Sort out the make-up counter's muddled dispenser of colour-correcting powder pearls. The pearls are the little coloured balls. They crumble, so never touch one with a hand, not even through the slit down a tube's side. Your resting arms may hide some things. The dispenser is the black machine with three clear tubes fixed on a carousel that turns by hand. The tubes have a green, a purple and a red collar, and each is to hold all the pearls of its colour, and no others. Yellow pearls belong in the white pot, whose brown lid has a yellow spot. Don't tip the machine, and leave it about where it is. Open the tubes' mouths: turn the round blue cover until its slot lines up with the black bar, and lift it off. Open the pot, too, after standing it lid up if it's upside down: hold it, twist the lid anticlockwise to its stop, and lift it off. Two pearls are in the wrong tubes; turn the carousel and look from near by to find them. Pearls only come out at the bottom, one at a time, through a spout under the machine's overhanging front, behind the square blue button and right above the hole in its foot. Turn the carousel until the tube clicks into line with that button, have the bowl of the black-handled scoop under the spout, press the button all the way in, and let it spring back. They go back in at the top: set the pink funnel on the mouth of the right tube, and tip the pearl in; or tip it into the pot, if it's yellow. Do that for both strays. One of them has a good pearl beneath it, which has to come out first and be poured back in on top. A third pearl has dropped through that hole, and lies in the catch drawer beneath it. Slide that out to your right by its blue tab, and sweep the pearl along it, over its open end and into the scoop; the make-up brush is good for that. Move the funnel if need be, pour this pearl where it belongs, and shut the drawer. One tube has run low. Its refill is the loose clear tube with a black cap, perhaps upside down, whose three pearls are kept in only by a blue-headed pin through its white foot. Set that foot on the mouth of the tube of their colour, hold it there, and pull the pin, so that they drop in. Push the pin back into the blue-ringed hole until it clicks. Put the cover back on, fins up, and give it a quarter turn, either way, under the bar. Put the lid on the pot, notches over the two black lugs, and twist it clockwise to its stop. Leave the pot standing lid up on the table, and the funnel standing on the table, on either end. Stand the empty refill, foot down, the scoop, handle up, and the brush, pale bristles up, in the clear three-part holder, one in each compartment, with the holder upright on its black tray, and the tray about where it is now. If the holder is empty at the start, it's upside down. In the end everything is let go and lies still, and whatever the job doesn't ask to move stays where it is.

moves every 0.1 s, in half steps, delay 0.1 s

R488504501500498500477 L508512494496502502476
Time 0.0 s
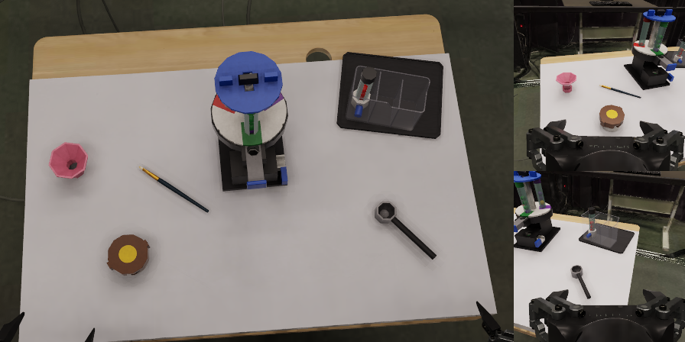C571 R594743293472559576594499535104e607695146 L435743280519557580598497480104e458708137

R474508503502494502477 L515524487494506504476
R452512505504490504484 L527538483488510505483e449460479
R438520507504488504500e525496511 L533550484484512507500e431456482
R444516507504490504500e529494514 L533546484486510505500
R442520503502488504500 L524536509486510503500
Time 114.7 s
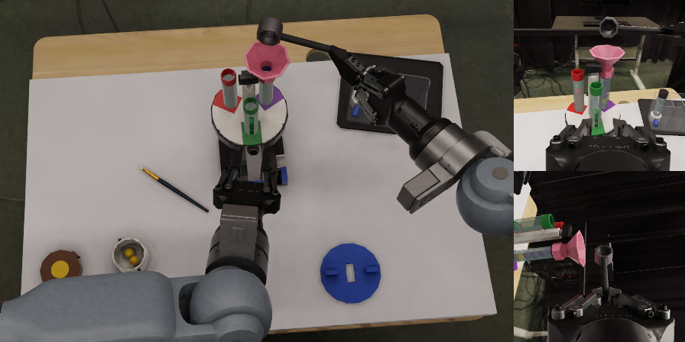C571 R528711371433510574502401516010e643670261 L503734343507552585600499492030e409682265

R498488500496500502491 L496482532
R498492500 L497484526500498502500
R498490500496500502491 L497488520498498502500
R500494500 L499492512
R500492500 L499492512
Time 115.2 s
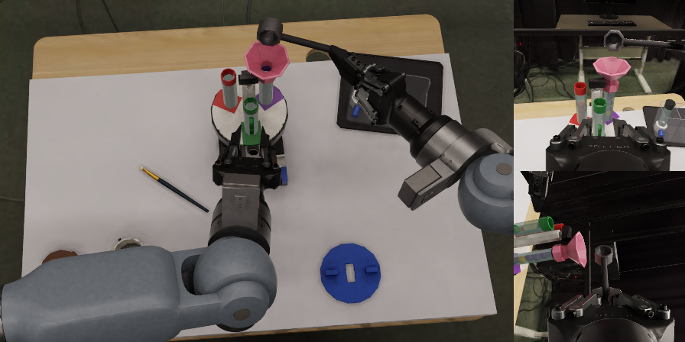C571 R528710371434513574503402520010e643669260 L502731349505554584600499495030e410680268

R500494500 L499494512500498500500
R500494500 L499492516
R500494500 L499492514498498500500
L499492514
L499490512
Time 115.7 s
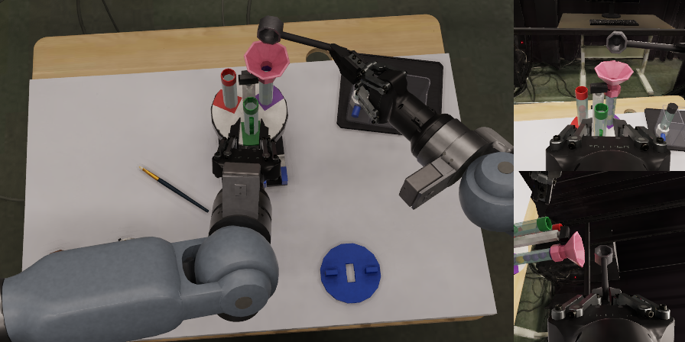C571 R528709371433513574503402520010e644669260 L502730351504555583600499496030e411679268

L500496506
hold
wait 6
L500504508
L499510514
L499518526
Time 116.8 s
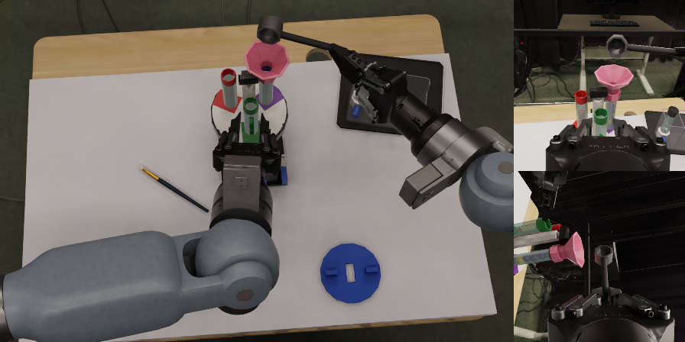C571 R528709371433513574503402520010e644669260 L502729353504555584600499496030e412679269

L500526534500502500500
L497524528
L495518520500502502500
L500510508
L498506502
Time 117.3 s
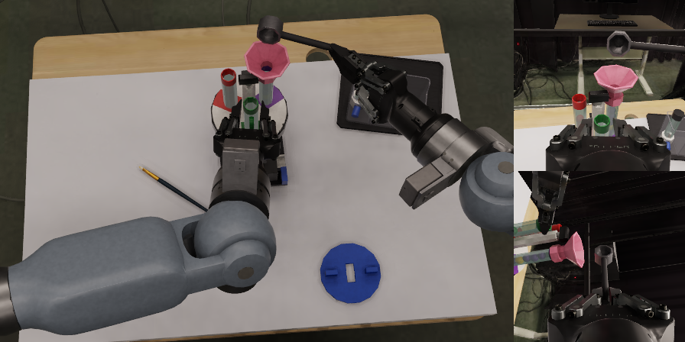C571 R528709371433513574503402520010e644669260 L502733360505554584600499494030e412679269

L496504500500508500500
L490504499500516500500
L476500501500524500500
L478498501500532500500
L472498505500530502500
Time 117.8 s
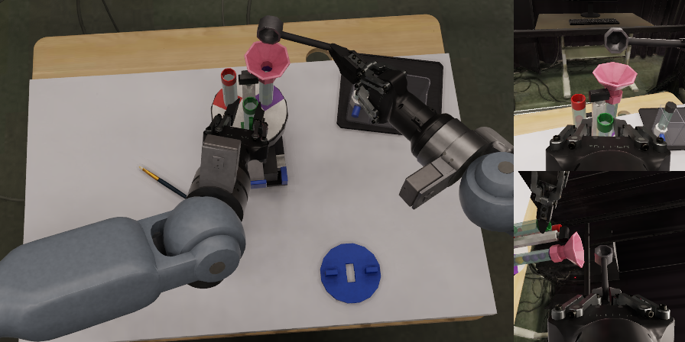C571 R528709371433513574503402520010e644669260 L501734360519555582598499478031e405676264

L472498507500528502500
L473498513502530502500e464486456
L473500515502530502500e470490460
L471500518500528500500
L471500520500526500500
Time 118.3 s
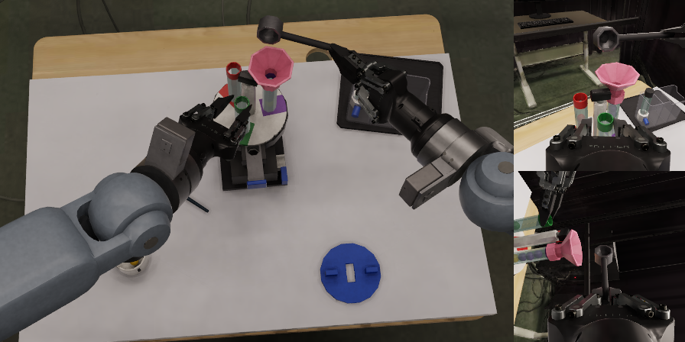C571 R528709371433513574503402520010e644669260 L498734360544555571586499448031e395670253

L469500524502526502500
L471500526502528502500
L470500528502528502500
L472500533502526502500
L478500533502526502500
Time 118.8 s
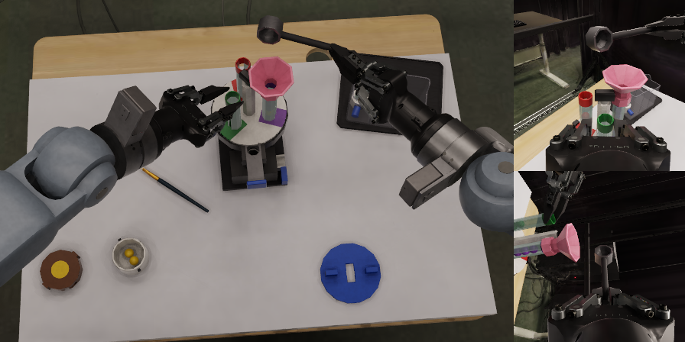C571 R528709371433513574503402520010e644669260 L496734363563555555566498425031e394666253

L482498531502528502500e520506529
L484498531502528502500e526510533
L486498531502524500500
L487500525502514500500
L487500521502512500500
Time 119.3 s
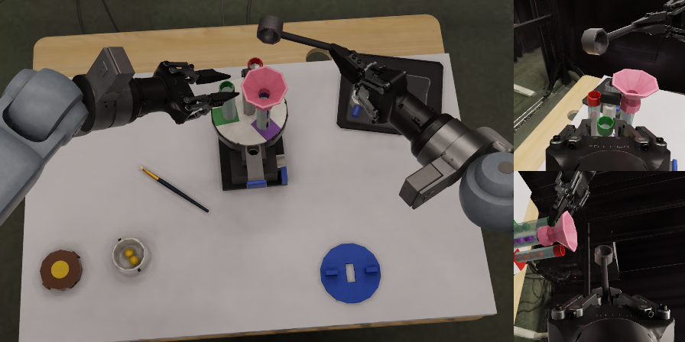C571 R528709371433513574503402520010e644669260 L495734367576555536544499410031e400667261

L493500516500518500500
L493500520500518502500
L493500522502516502500
L493500522502516500500
L491500516502508500500
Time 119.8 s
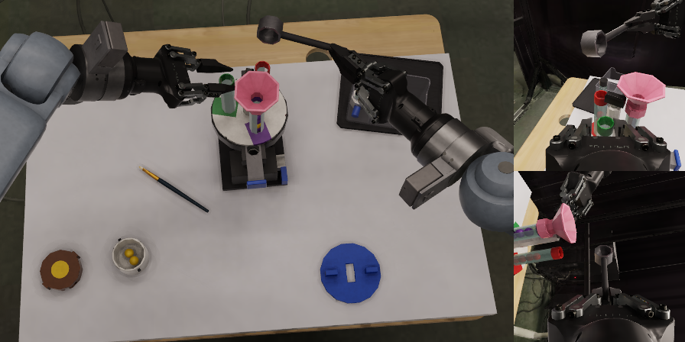C571 R528709371433513574503402520010e644669260 L496734369581554522527499404031e408667269

L489500513
L492500506
L492500506
L494500506
L494500504
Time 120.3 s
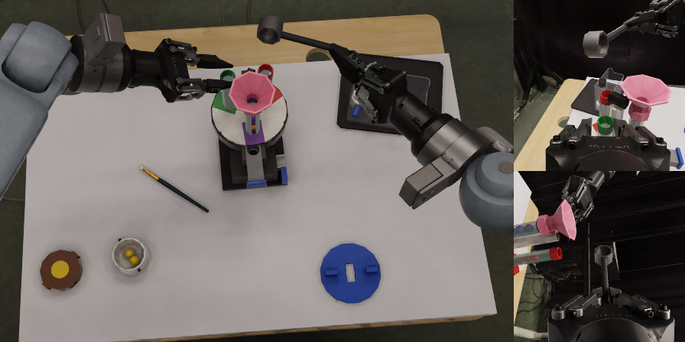C571 R528709371433513574503402520010e644669260 L496734370582554520525499403031e410667271

L494500504
L494500504
L494500504
L494500504
L494500504
L494500504
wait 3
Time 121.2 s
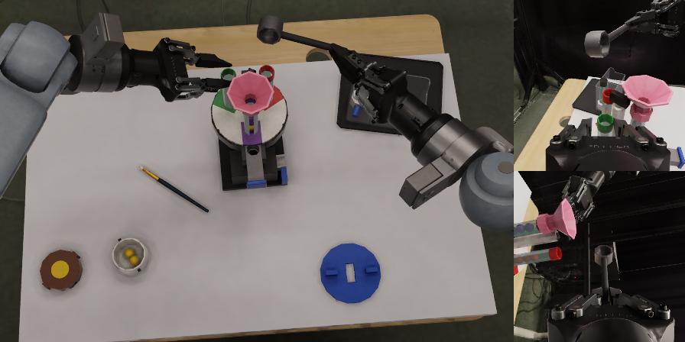C571 R528709371433513574503402520010e644669260 L495734371581554521525500403031e410667271

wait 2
R506508496496500502491 L492496494
R514516493490500503491 L487490487
R529534485478502505491 L469476482
R539544478470504506491 L459464480
R545548474468504508491 L478482467500490498469
R545548474468504508491 L505502450502480496469
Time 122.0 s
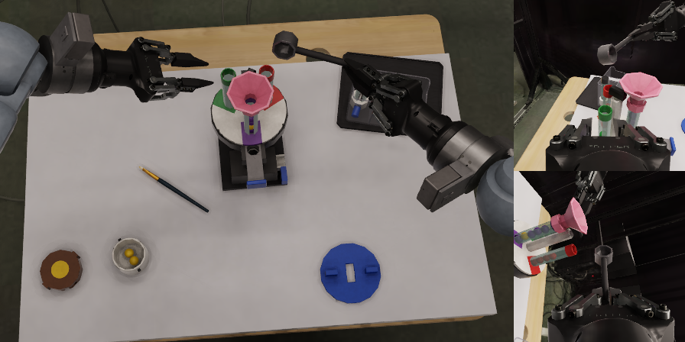C571 R535717367434523571509408537010e647667256 L485729369580555525529501404025e404665265

R529530485482502505491 L527508447500494496481
R527528485482502505491 L541514440500490496500
R539544478470502508491 L537520438502474494500e456528426
R533532488482502503491 L533520436498488494500e471526446
R529532489482504503491 L545516436500488494500
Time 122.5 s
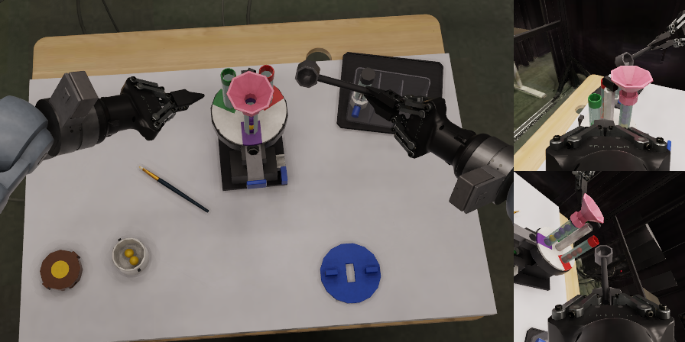C571 R544726362433534566515419557010e650665250 L486733359574552542548502412000e392667249

R529546478470504508491 L537514444504472494500
R525534485480504505491e505508486 L535522438498488494500
R517536485480502503491e503512490 L543516436500490494500
R513546475470502506491 L529518441504472494500
R513532487482504505491 L537520438498486494500
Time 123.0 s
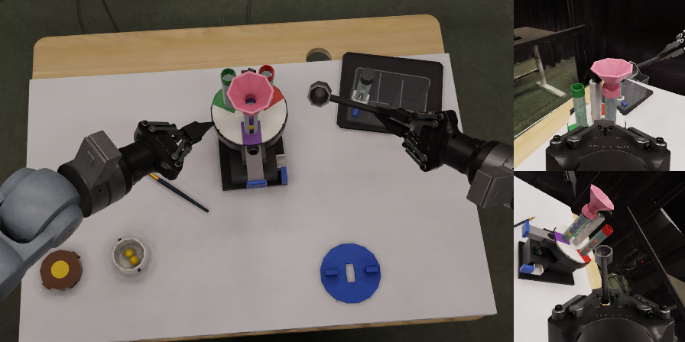C571 R548735356432545558520435573010e651666247 L488737350564548560566504425000e387670238

R505534486482504505491 L543516436498488494500e497526476
R497548474470504506491 L529518443504472494500e499536472
R490558469466504506491 L548536422502472492500
R480558469466504508491 L552536433502472492500
R472560464466504508491 L553544447503472490500
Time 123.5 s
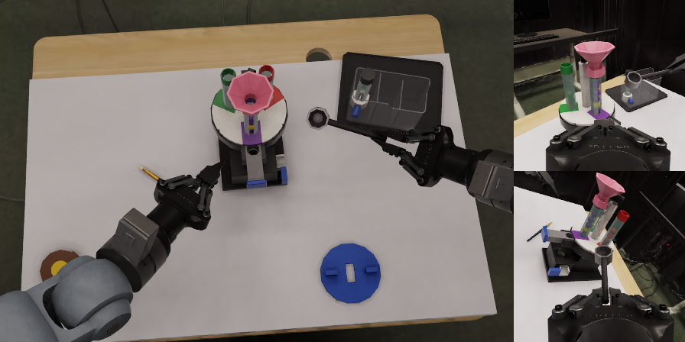C571 R547745350431553549527457586010e650668249 L493743338548543576583504445000e387678233

R470560464466504508491 L552552459501472490500
R481540479480500505491 L538536472498484494500
R483540479480502503491e489526511 L535536482500484496500e537566512
R474550471470504506491e483534515 L533548490504474494500
R475536477480502507491 L537542482498486494500
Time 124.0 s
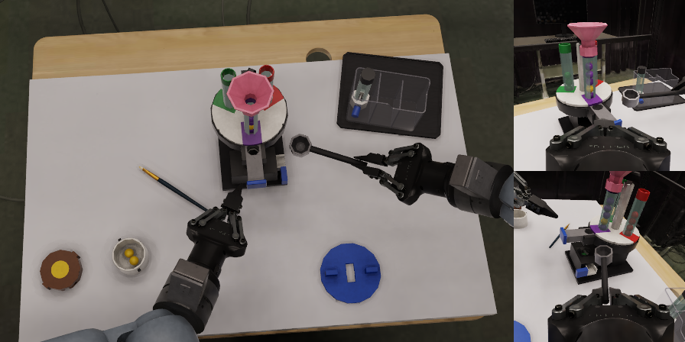C571 R540757343428560536531482593010e647672253 L500753332530538587594502467000e396694238

R481530489484502503491 L519528489498492498500
R471534486478502505491 L514518497502490498500
R458528492484500503491 L520514491498496496500
R464518504492502500491 L512506493
R476508507 L508498496
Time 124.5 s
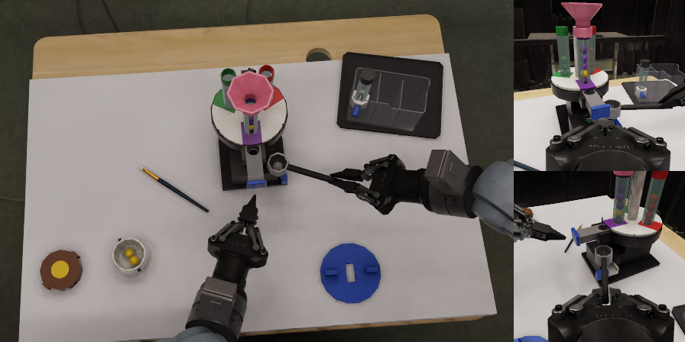C571 R532764339426562527533498595010e642678258 L504760331523538590597500475000e403704240

R480502509 L508498496
R481502511 L508498496
R478500509 L508498496
R483502509 L508498496
R488502507e492514504 L508498496
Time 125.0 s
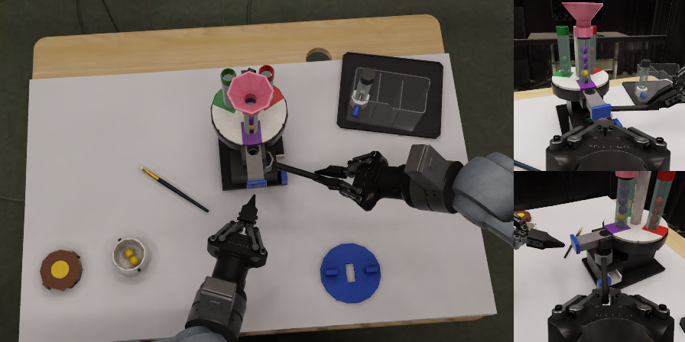C571 R526764341426562526533499594010e639680262 L504760331523538590597500475000e403704240

R490502507e494514502 L508498496
R490504503 L506498496
R490504503 L506500496
R490504503 L506500496
R492502504 L504500498
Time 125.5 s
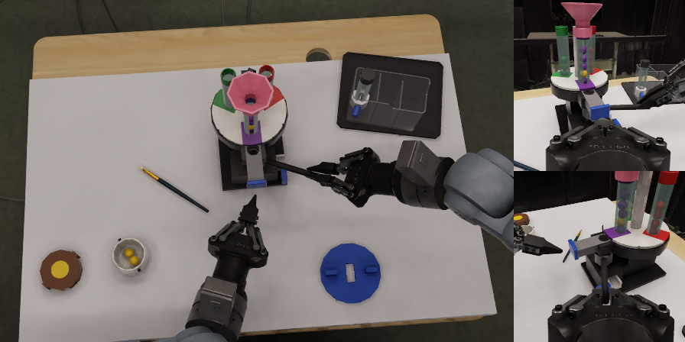C571 R523764342426562526533499594010e638682263 L504760331523538589597500475000e403704240

R498502504 L504500498
L504500498
L504500498
L504500498
L504500498
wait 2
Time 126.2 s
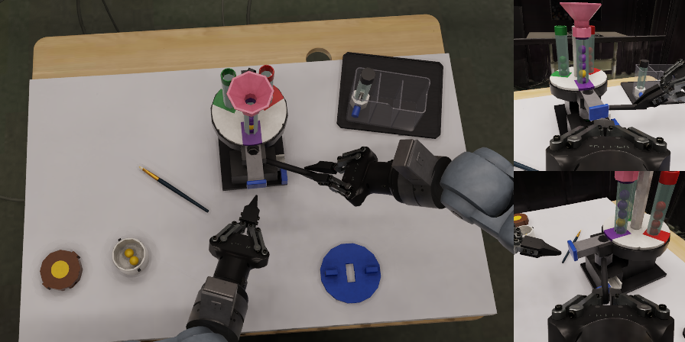C571 R522765343426562527533499594010e637683263 L504760330524538589597500475000e403704240

hold
R498504500 L499500510
R498506498 L499498520500498500500
R500504498 L496498536
R500504498 L496498542
R500504498 L492500544
R500504498 L490498544e508506504
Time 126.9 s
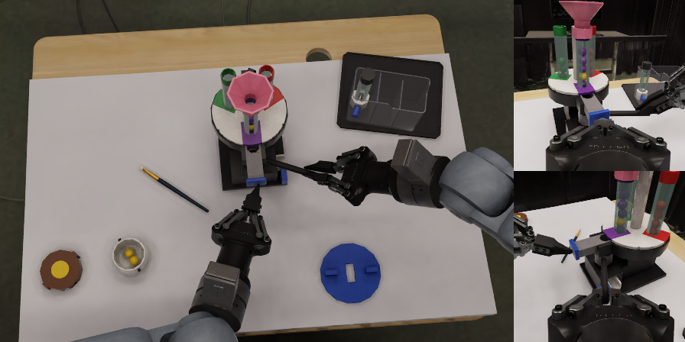C571 R522765343426562527533499594010e637683264 L505760336524539589597499475000e405704242

R500502496 L488496539e508506502
R500502496 L488496535
L491498524
L491498514
L492498508
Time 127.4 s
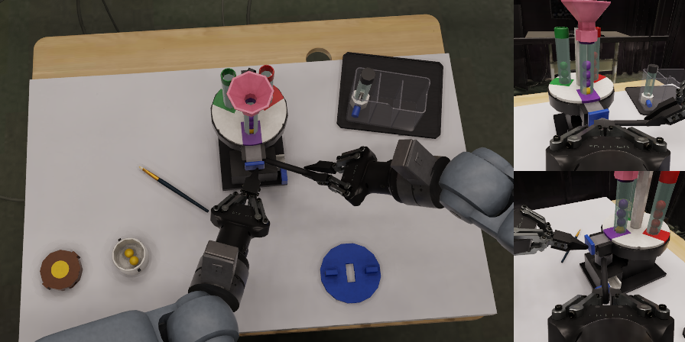C571 R522765343426562527533499594010e637683264 L505760342524539589597499475000e406705243

L492496508
L492496508
L494498508
L494498498
L495496488
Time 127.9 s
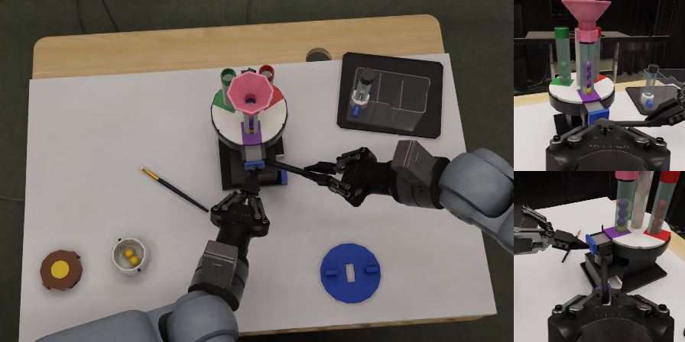C571 R522765343426562527533499594010e637683264 L504760342524538589597499475000e406705243

L497498474
L502500468
L504500466
L504500470
L503502476e499510482
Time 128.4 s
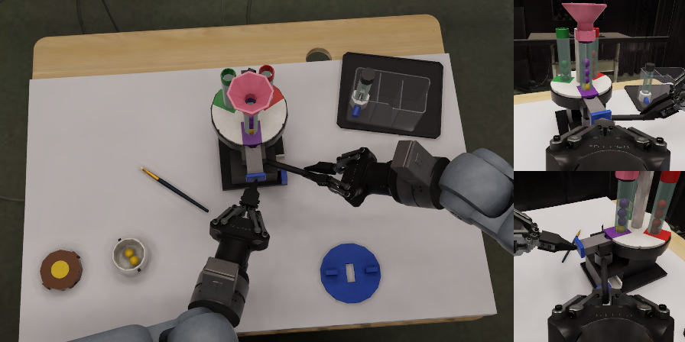C571 R522765342426562527533499594010e637683264 L504759336523538590597500476000e405705241

L501502486e501510486
L499502488
L499498488
L501500484
L503502484
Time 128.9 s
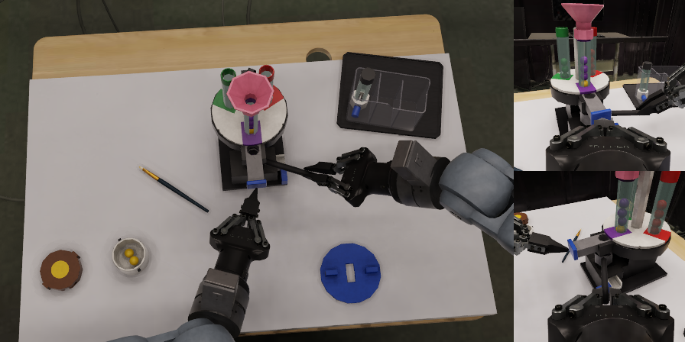C571 R522765342426562527533499594010e637683264 L504759333523538590597500476000e404706238

L501502484
L501502486
L501502490
L500502494
hold
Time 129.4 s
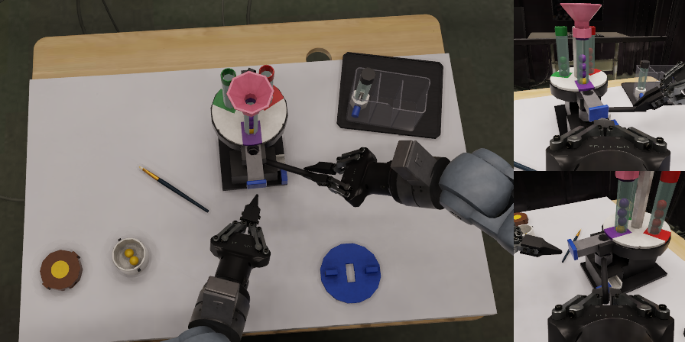C571 R522765342426562527533499594010e637683263 L505759331523538590597499475000e404706237

hold
hold
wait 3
R510500497
R520500493
R537502486
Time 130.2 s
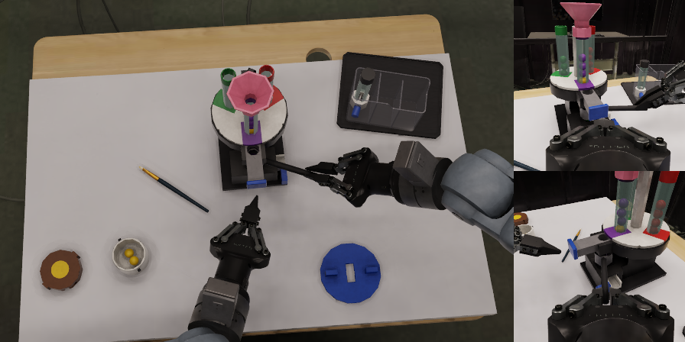C571 R524765342426562527533499594010e638682262 L504760330523538590597499475000e404706237

R545502482
R547494482
R539486482502498500491
R521456483506496500491
R505432486510496499491
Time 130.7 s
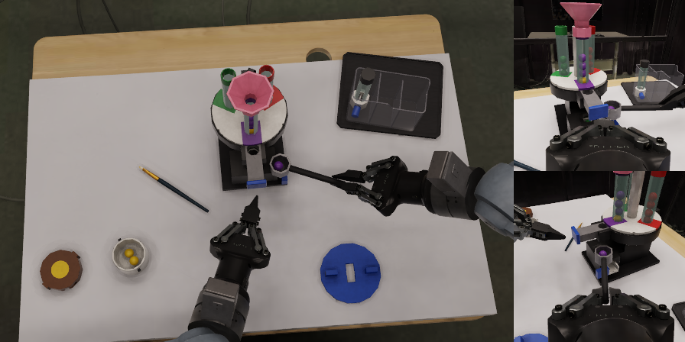C571 R534763338426562527533498594010e644678256 L504760330523538590597499475000e404706237

R491410489514496499491e522480471
R487404489514494499491e520482471
R487406487512494499491
R489406489512494497491
R489402489514494497491
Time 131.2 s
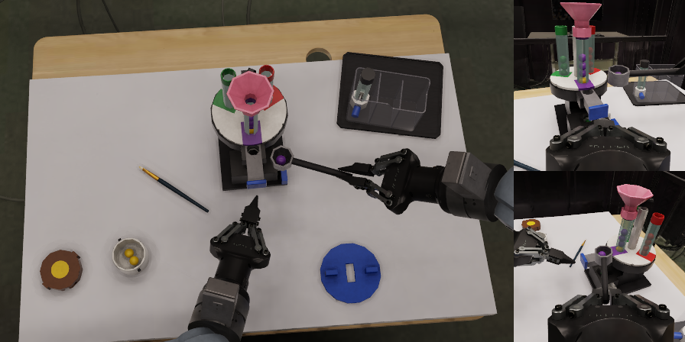C571 R534742335427561531529487595010e649672249 L504760330523538590597499475000e404706237

R487402489514494499491
R488406491514494499491
R488408493512494497491e507492486
R488422505512496497491e500500498
R485434515514496499491
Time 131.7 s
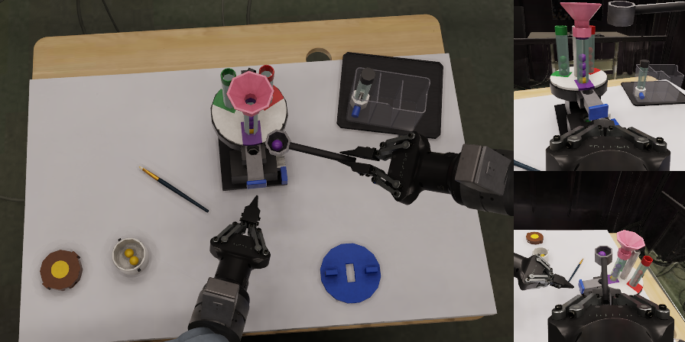C571 R531719334427559534524476594010e651667246 L504760330523538590597499475000e404706237

R484454533514494497491
R479464549514494497491
R483484565512496499491
R486494567510498499491
R491500556506500498491
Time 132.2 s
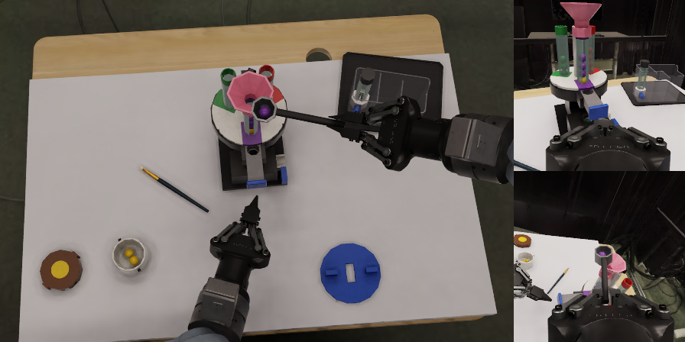C571 R527710344426556537519464591010e648668253 L504760330523538590597499475000e404706237

R492502546506498498491
R492502540
R494502534504500500491
R494502530
R497504524502500498491
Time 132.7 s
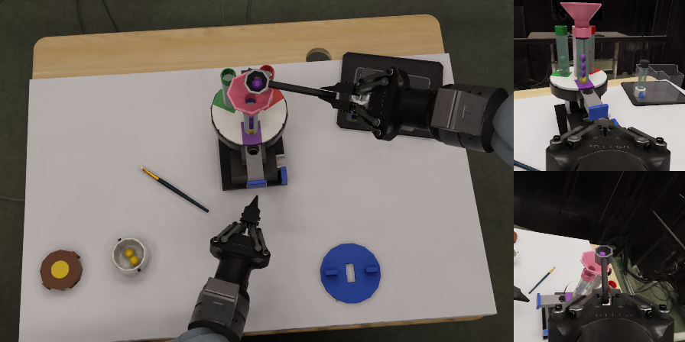C571 R524711354426555539517460590010e643671260 L504760330523538590597499475000e404706237

R497500520
R499498512e494512506
R499500510502500500491e494512504
R497500512
R497498514502500500491
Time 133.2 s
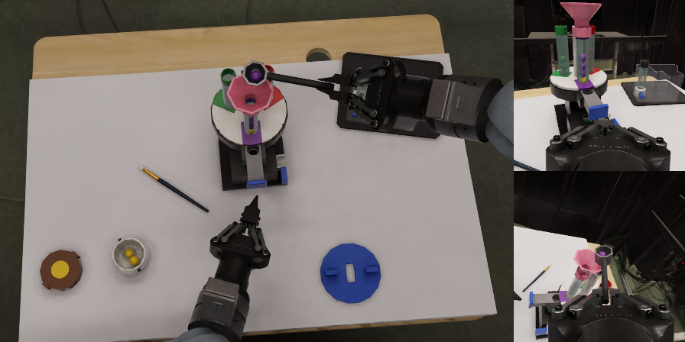C571 R524712357427555540517458589010e642672262 L504760330523538590597499475000e404706237

R497498516
R497498512
R498500506
hold
hold
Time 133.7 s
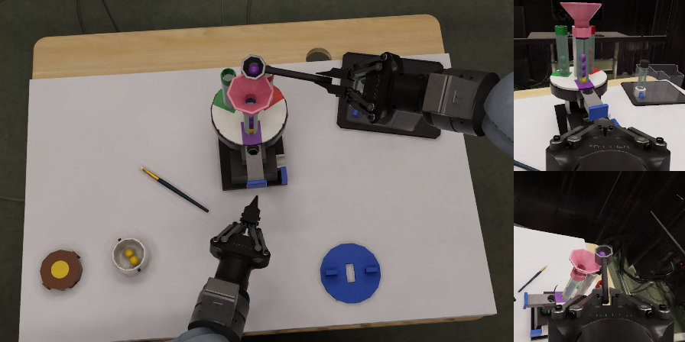C571 R523712359427555540517458589010e641673263 L504760330523538590597499475000e404706237

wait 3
R500498500510498499491
R500498500518498497491
R498504494526500493491
R497504490534500492491
R493504484534498494491
R495504484534498494491
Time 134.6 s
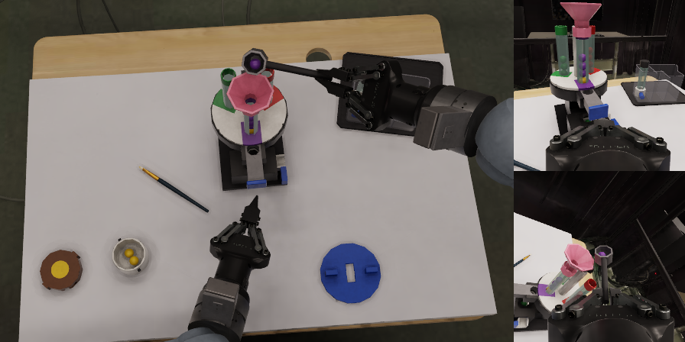C571 R523711360429547553514437576010e643673260 L504760330523538590597499475000e404706237

R497506486536500494491
R495506486536500494491
R495510486534498492491
R495508488534498494491e503524480
R497510488534500494491e501528480
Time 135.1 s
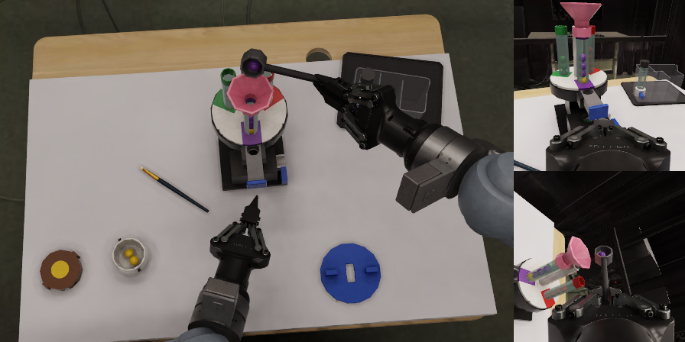C571 R523711359432531566508413549010e645676254 L504760330523538590597499475000e404706237

R497510488534500494491
R497508488536500494491
R499512490534500494491
R500514492534500494491
R502512496536500494491
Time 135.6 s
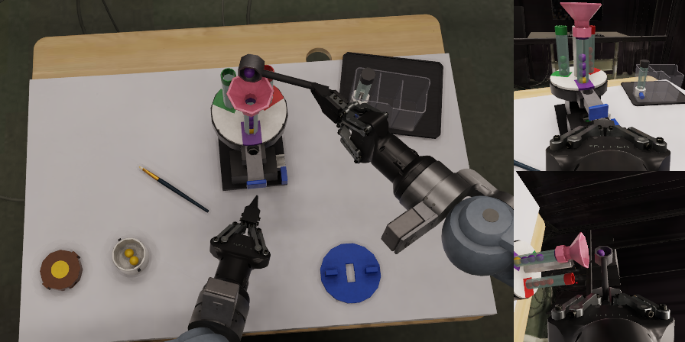C571 R522712357432510573502401515010e645681252 L504760330523538590597499475000e404706237

R502516494534502494491
R502514496534502494491
R502512496534500494491
R504514498534502492491e482538497
R504514498528502493491e484534495
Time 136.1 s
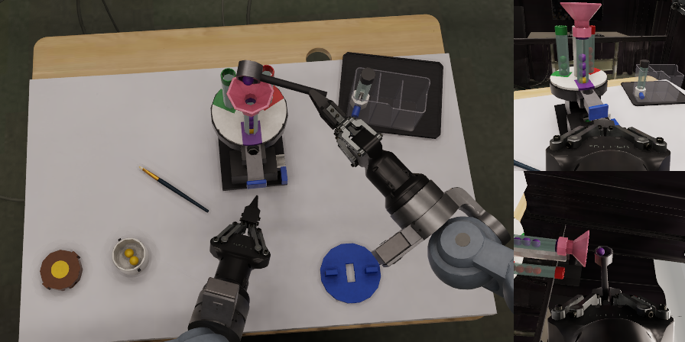C571 R521713355432488572496402481010e642687253 L504760330523538590597499475000e404706237

R506508500520502497491
R506502504510502499491
R504504502
hold
hold
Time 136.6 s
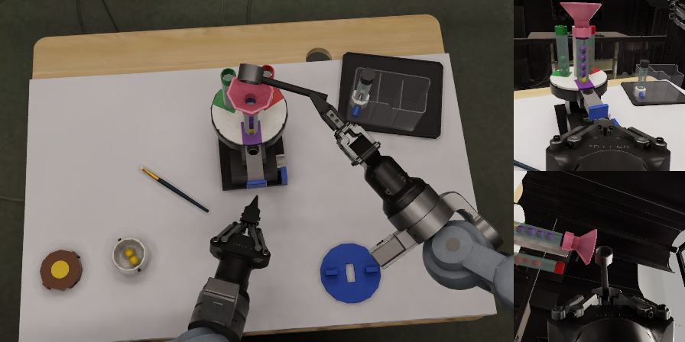C571 R522714355432481571494405469010e640691252 L504760330523538590597499475000e404706237

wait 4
R500498502492500502491
R500494502486500503491
R498482502476500505491
R498478504468500506491
R496470502468498508491
R496472502466498508491
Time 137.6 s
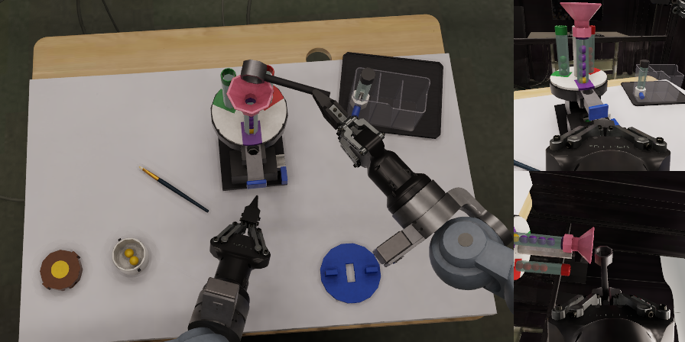C571 R523714356433495574497400491010e643687251 L504760330523538590597499475000e404706237

R500472502466500508491
R502470500468500508491
R524474491468500508491
R547476488468500508491
R561480485470502508491e533460452
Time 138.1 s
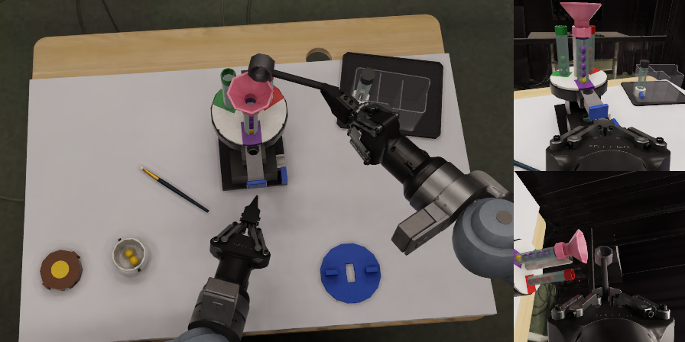C571 R527711356433516573505403526010e647679247 L504760330523538590597499475000e404706237

R563480483474502509491e529460449
R549490485480500505491
R549498487476502505491
R555502483468502508491
R549512485468504508491
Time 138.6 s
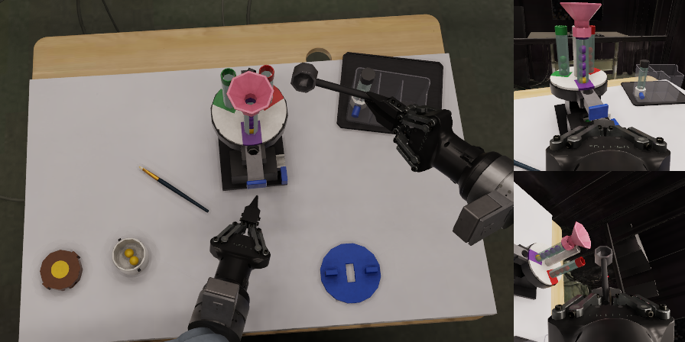C571 R542710351433530568512415550010e654669237 L504760330523538590597499475000e404706237

R537526486468504508491
R515548483466502508491
R505558488468504508491
R489564489470504508491
R483570487470502508491
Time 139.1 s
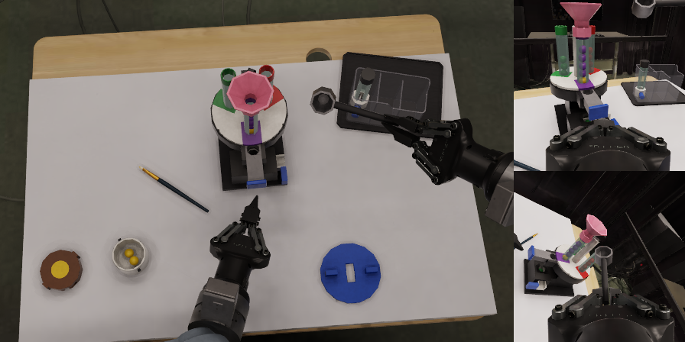C571 R547721347432545558521435574010e655667235 L504760330523538590597499475000e404706237

R487554489476502507491e489536513
R488556491478502505491e487538511
R482560491474504507491
R486554491478502507491
R487554489478502507491
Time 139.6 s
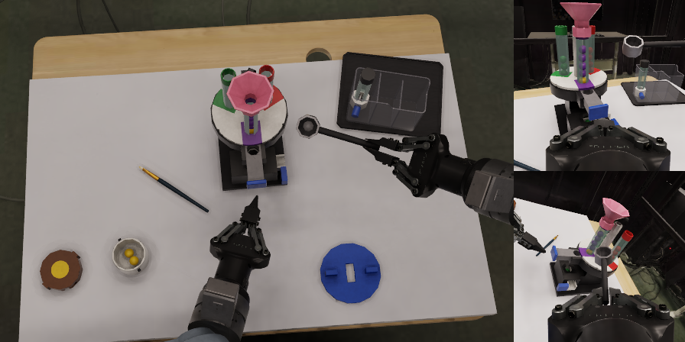C571 R543736344430553548526456586010e651676240 L504760330523538590597499475000e404706237

R485564489472504507491
R485554489476502505491
R486554491478502505491
R485564489474502507491
R487558489476502507491
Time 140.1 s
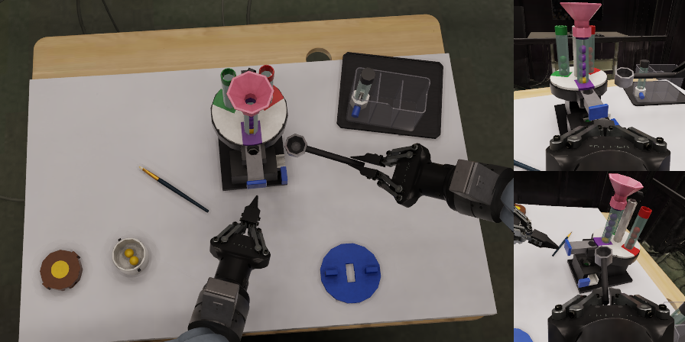C571 R539750341428558537530478593010e647683245 L504760330523538590597499475000e404706237

R486556493478502507491e475542513
R478560493476502507491e469548516
R484542495482502503491
R480518507492502502491
R465508512496502502491
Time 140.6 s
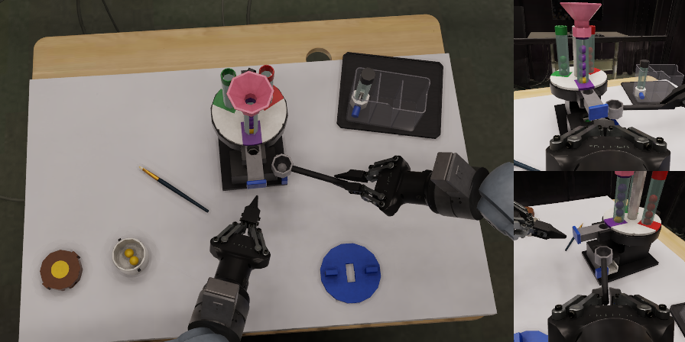C571 R534764339426561527532497595010e641692249 L504760330523538590597499475000e404706237

R470504506
R478500507
R478500509
R474498507
R482498507
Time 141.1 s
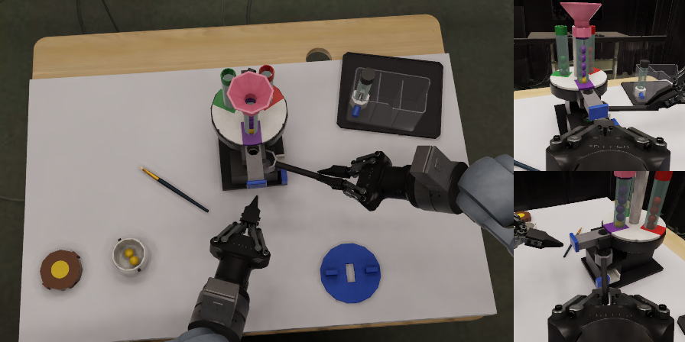C571 R527765341425561527532499595010e638695252 L504760330523538590597499475000e404706237

R488498507
R488500505
R488500505
R488498503
R488498505
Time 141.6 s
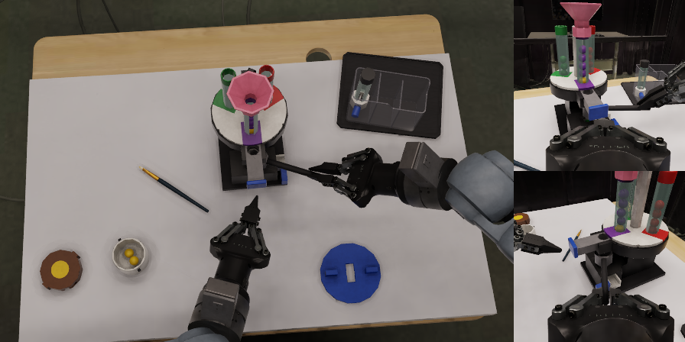C571 R524765342425561527533499595010e636696254 L504760330523538590597499475000e404706237

R490500505
R494500504
R498500502
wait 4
R498500498 L499500512
R498502496 L499500522
